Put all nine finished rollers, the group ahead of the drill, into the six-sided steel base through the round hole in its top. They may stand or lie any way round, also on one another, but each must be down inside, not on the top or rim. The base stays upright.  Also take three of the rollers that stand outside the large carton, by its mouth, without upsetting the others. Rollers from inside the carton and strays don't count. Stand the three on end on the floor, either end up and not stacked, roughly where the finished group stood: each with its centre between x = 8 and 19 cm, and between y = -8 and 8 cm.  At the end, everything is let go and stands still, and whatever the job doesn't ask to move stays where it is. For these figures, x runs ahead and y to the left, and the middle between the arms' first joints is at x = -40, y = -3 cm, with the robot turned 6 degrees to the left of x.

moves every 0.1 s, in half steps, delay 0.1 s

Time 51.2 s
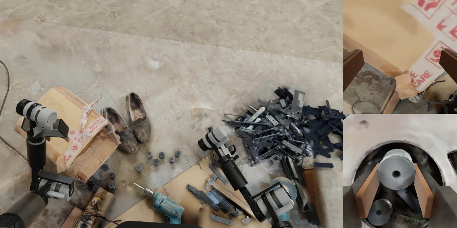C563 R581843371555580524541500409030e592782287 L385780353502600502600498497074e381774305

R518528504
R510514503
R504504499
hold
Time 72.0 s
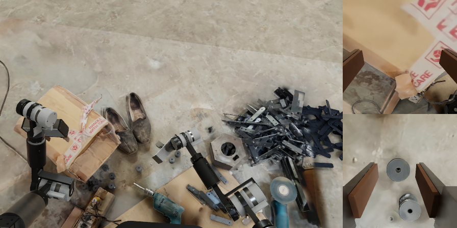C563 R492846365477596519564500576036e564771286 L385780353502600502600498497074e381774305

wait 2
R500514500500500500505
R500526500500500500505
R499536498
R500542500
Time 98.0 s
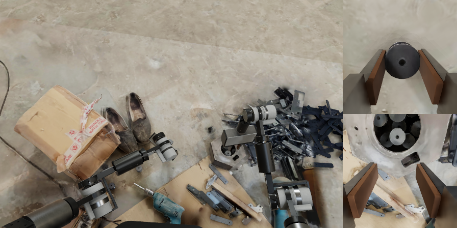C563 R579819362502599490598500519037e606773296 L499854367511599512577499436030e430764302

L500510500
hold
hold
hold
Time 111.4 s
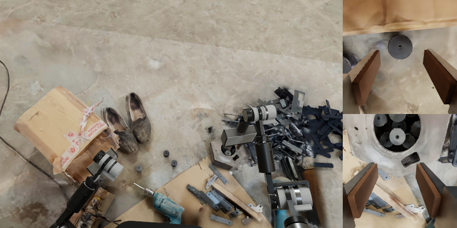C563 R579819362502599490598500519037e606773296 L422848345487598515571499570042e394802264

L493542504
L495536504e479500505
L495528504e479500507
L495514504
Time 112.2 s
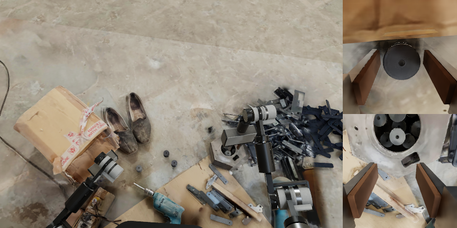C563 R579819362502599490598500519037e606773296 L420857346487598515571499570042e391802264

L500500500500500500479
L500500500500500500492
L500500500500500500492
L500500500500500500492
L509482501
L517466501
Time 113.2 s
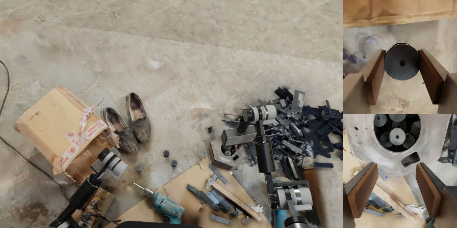C563 R579819362502599490598500519037e606773296 L427845347486598515572500570030e396800269

L553476507500536500490e483486537
L558488510502558499490
L565494510502562499490
L571498510501562502490
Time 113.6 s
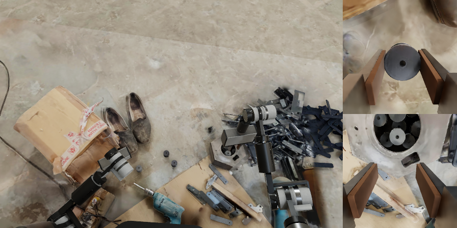C563 R579819362502599490598500519037e606773296 L440840348492598519590499543030e395797276

L575500509501562502490
L577498510500564500490
L589500512500560500490
L599500513501556502490
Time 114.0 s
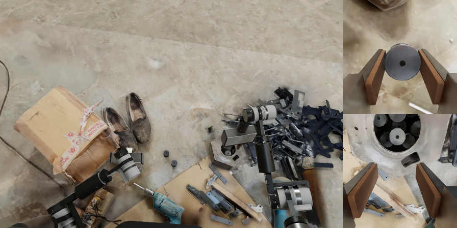C563 R579819362502599490598500519037e606773296 L458840350502598520600499495030e396792284

L612500513501554502490
L619500515500554500490
L601504512500552500490
L582508510500548500490e553468520
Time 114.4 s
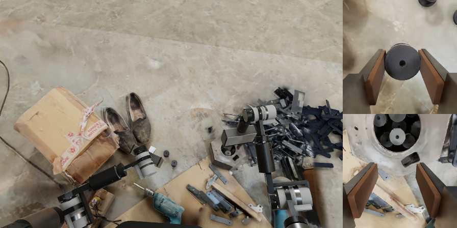C563 R579819362502599490598500519037e606773296 L482842353510598517588500453030e407784293

L558534508500526500490e550484498
L540556506
L519554500
L504542499
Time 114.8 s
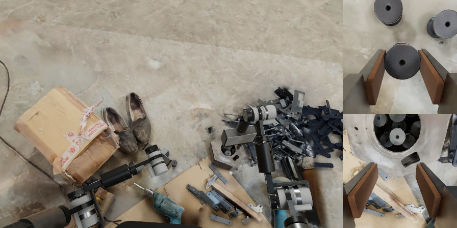C563 R579819362502599490598500519037e606773296 L494850355513598516580499440030e416780294

L499530498
L499522498
L500512500
hold
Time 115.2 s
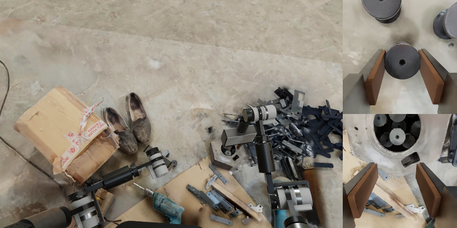C563 R579819362502599490598500519037e606773296 L494856354513598516580499440030e417780293

hold
hold
L500500500500500500517
L500500500500500500517
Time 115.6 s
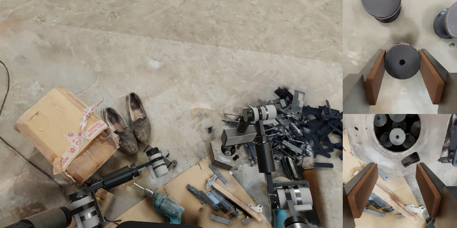C563 R579819362502599490598500519037e606773296 L494856354512598516580499440035e417780293

L500500500500500500507
hold
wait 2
L500480500
L500460500
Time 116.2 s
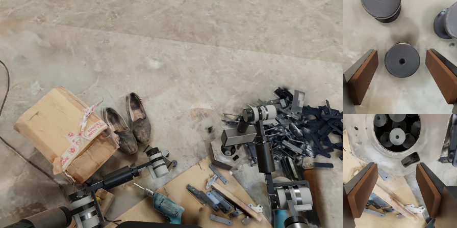C563 R579819362502599490598500519037e606773296 L494855354512598516580500440046e417780293

L499432498
L497408497
L494408494
L492414490
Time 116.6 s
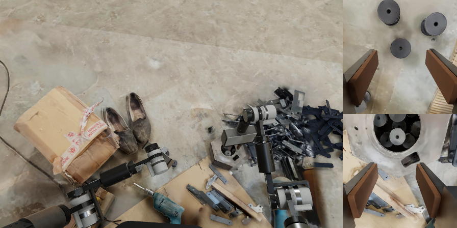C563 R579819362502599490598500519037e606773296 L493839353512598515580500439046e416779295

L493440492
L496462495
L497482497
hold
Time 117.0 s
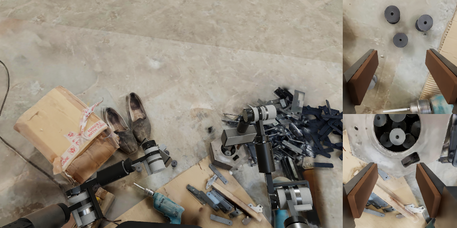C563 R579819362502599490598500519037e606773296 L492828352512598516580500439046e415778297

hold
hold
hold
hold
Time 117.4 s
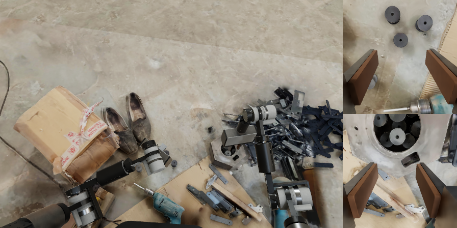C563 R579819362502599490598500519037e606773296 L492827352513598516580500439046e415778297

hold
hold
hold
hold
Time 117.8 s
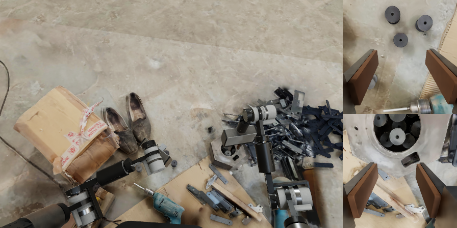C563 R579819362502599490598500519037e606773296 L492827352513598516580500440046e415778297

hold
hold
hold
hold
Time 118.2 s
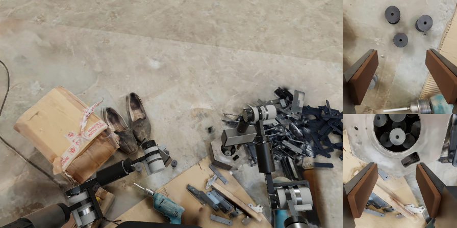C563 R579819362502599490598500519037e606773296 L492827352513598516580500440046e415778297

done
